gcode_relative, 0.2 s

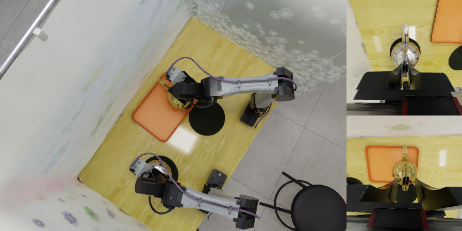R 336 -89 170, 60 -9 -79, -11 -99 2, 52. L 259 284 157, 49 -6 -87, -12 -99 0, 13. Camera 239 169 1315, 7 -13 -99, -87 -49 0

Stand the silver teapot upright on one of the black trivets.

T1 G91 G1 X-0.2 Y0.1 Z-5.7 A0.2 B-0.2 C0.0 S41.7
T2 G91 G1 X-0.3 Y-0.6 Z-3.3 A0.0 B0.0 C0.0 S0.0
